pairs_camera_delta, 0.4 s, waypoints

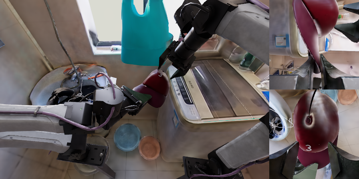R 135 -77 477, -16 31 94, 78 62 -7, 60. L 48 32 444, 59 -43 68, 31 -66 -68, 12. Camera 1034, -3 -69 -73

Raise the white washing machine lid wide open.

R: position x=+72 y=+29 z=-15 rotation rx=+0.4 ry=+6.7 rz=-17.4 grip=+1 | L: position x=-11 y=-11 z=+18 rotation rx=+1.0 ry=+0.8 rz=+13.9 grip=-12
